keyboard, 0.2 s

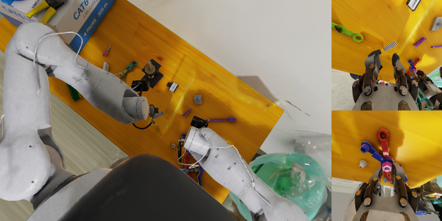R 113 999 79, -2 100 -1, 93 1 -36, 25. L -65 951 240, 19 96 21, 98 -20 0, 28. Camera 1039, 0 97 25, 100 0 0

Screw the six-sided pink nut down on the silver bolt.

R> a2 w1 e9 x3
